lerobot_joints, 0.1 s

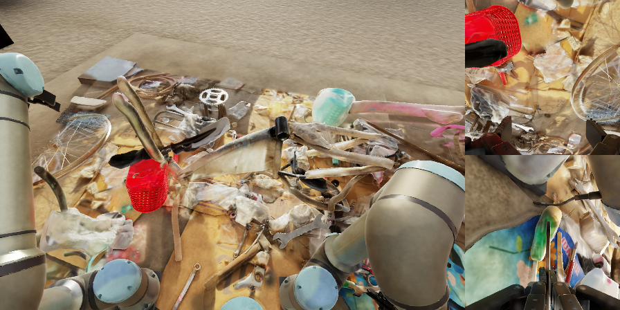R joints -45 -89 133 -87 -80 -62, 17 -542 76, 65 39 -65, 69 5 72, 6. L joints 110 -107 81 -90 -99 17, 378 529 564, 46 0 -89, -1 100 0, 88. Camera -121 -48 960, 65 2 -76, 4 -100 1
{"right_j1.pos": -44.8, "right_j2.pos": -88.7, "right_j3.pos": 132.9, "right_j4.pos": -86.6, "right_j5.pos": -79.6, "right_j6.pos": -61.5, "right_grip.pos": 7, "left_j1.pos": 109.6, "left_j2.pos": -107.4, "left_j3.pos": 80.6, "left_j4.pos": -90.0, "left_j5.pos": -99.2, "left_j6.pos": 17.4, "left_grip.pos": 100}

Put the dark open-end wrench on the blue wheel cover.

{"right_j1.pos": -45.8, "right_j2.pos": -85.0, "right_j3.pos": 134.2, "right_j4.pos": -91.4, "right_j5.pos": -80.2, "right_j6.pos": -61.6, "right_grip.pos": 0, "left_j1.pos": 109.6, "left_j2.pos": -107.4, "left_j3.pos": 80.6, "left_j4.pos": -90.0, "left_j5.pos": -99.2, "left_j6.pos": 17.4, "left_grip.pos": 100}
